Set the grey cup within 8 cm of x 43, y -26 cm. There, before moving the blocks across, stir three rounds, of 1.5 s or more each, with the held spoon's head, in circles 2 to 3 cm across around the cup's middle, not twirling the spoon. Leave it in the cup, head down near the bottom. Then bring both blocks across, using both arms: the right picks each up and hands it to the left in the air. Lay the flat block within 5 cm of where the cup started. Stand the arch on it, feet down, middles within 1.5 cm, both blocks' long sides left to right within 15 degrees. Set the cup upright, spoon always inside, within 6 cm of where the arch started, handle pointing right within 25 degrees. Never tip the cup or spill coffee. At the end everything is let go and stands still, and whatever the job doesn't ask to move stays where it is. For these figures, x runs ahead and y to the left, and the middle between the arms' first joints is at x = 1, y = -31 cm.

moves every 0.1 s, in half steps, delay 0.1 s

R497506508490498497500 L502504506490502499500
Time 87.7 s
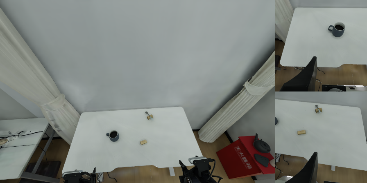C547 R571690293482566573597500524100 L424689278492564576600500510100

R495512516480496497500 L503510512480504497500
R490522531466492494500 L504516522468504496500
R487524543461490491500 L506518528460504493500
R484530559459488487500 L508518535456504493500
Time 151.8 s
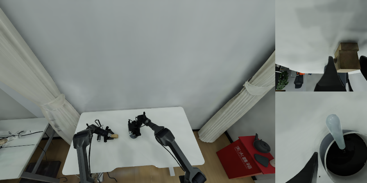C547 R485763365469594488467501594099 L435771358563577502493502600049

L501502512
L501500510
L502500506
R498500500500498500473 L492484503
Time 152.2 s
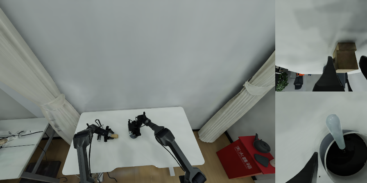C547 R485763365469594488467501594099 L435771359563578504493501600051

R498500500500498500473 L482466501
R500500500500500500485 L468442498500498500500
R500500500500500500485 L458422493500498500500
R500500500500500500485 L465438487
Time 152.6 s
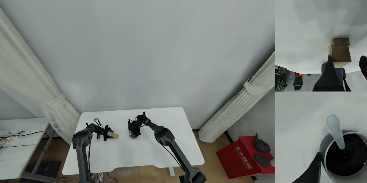C547 R485763365469594488467501594089 L433767360562578506492499600051

R500490500 L466442477498496500500
R500480500 L468448472498492500500
R500474498 L468448470498492500500
R500470500 L470452476500492500500
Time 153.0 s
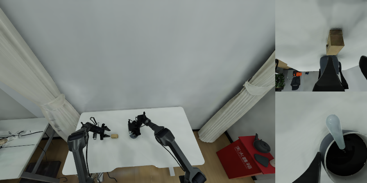C547 R485763365469594488467501594089 L428758359562578509489497599051

R500470500 L479466482
R500452500 L476460476500494500500
R500436500 L468450472500492500500
R498438500 L474458476500494500500
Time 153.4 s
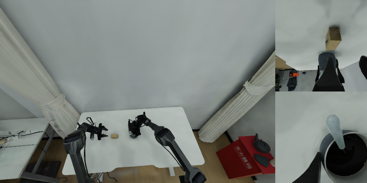C547 R486763365469594488467501594089 L424752357560579513484496599051

R496440502 L483472483
R491440507 L495488486
R489442509504500504490 L499494484
R487440509504500504490 L501494484
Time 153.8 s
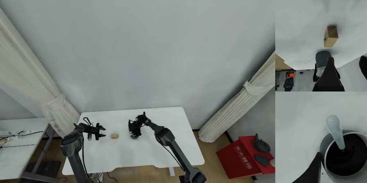C547 R487763364471595486466504594089 L421748357559579516481494598051

R487440511504500506490 L501494484
R485444513506502506490 L501494488
R483450519507502509490 L498496494
R482462521509502509490 L498498498
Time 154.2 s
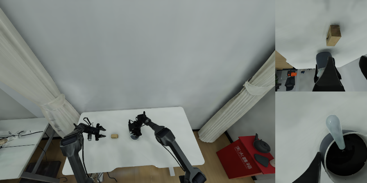C547 R487760363473595484466506594089 L422748355560578514483495598051

R489480513506502506490
R496496506
R498504502
R500506500
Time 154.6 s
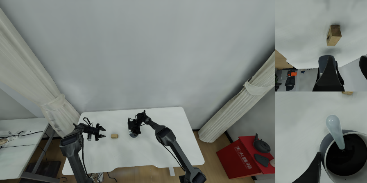C547 R486756364470594487466502594089 L421747355560578514482496598051

R502506502
R502506502
R502506500
R500506498
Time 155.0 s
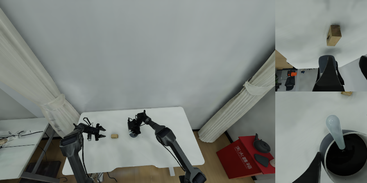C547 R485755365469594487466502594089 L421747355560578514482496598051

R500506498
R502506498
R502506498
hold
hold
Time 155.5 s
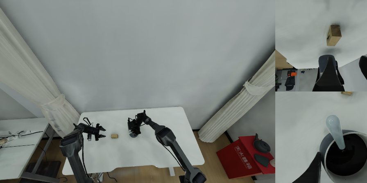C547 R485756365470594487467502594089 L421747355560578514482496598051

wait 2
R508498505500502498490
R515496511500506498490
R530494528500516500490
R545490543500526500490
R562486563502536500490
R567478575504544502490
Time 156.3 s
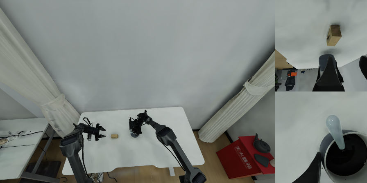C547 R489758367470594487474504596089 L421747355560578514482496598051

R546476559506532502490
R542478557506534502490
R544480555504536502490
R550484556504542500490
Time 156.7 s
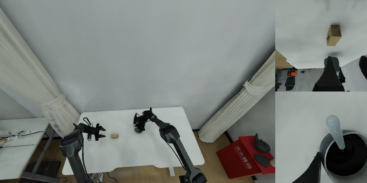C547 R498757376468594495494503600089 L421747355560578514482496598051

R554484560504546500490
R559484568506548500490
R561484573506548500490
R561484573508548501490
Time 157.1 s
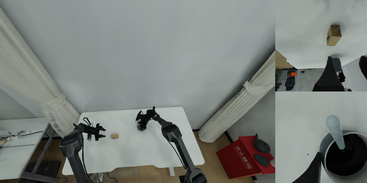C547 R506758383468595502518505598089 L421747355560578514482496598051

R561484573508548501490
R561486575508548501490
R565490579508548501490
R566496581510546501490
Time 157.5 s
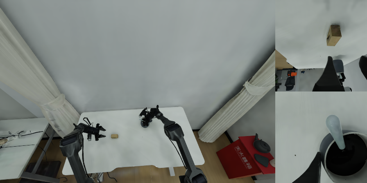C547 R515757392470595510543505590089 L421747355560578514482496598051

R568502581510544501490
R563508575510536499490
R557508568508528499490
R544510555508516499490
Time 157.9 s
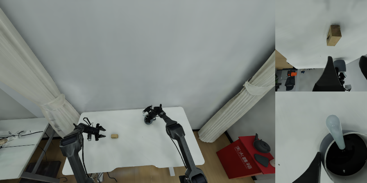C547 R524760401473595517563504578089 L421747355560578514482496598051

R533508542508506499490
R520506529508502497490
R512504523508500497490
R509506519506500496490
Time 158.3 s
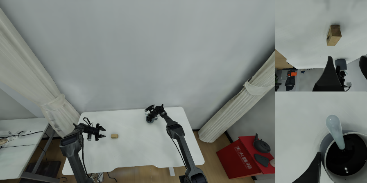C547 R528763406473595519567504574089 L421747355560578514482496598051

R511510515504500496490
R511512511504500496490
R513512509504500494490
R514512507504500494490
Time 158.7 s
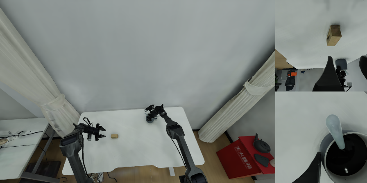C547 R528763406473594519567504574089 L421747355560578514482496598051

R514514507504500494490
R514516505502500494514
R516518505502500494512
R514518505502500494510
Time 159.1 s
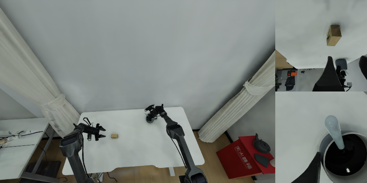C547 R528762407473594521567503574095 L421747355560578514482496598051

R519534493496498494500
R521540481491498491500
R522530479491498491500
R522504477491498491500
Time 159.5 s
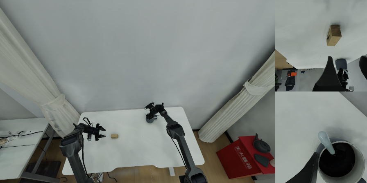C547 R527757411472592525567500574099 L421747355560578514482496598051

R524486474489500491500
R524478470487500491500
R526480468485500489500
R526498468483498489500
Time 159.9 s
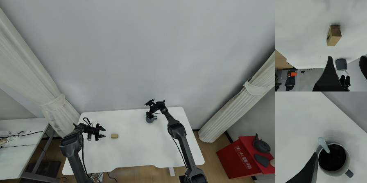C547 R526744412470591528567499575099 L421747355560578514482496598051

R526514470483500489500
R526536474485500487500
R528550478485500487500
R526558480487500487500
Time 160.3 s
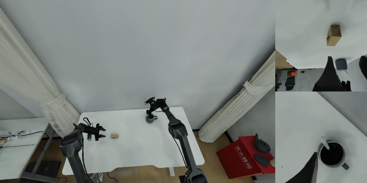C547 R526736410470592527566500575099 L421747355560578514482496598051

R524562480487500489500
R524566480485500489500
R524566480485500489500
R521560481487500491500
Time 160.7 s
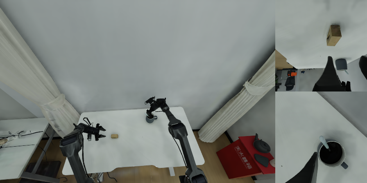C547 R527736410471592526566500575099 L421747355560578514482496598051

R517548485490500493500
R509528491494500496500
R504512496
hold
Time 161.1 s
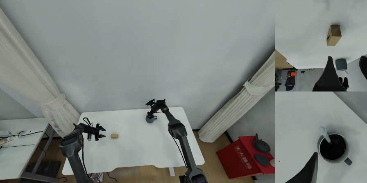C547 R529743408475595521566501575099 L421747355560578514482496598051

hold
hold
hold
hold
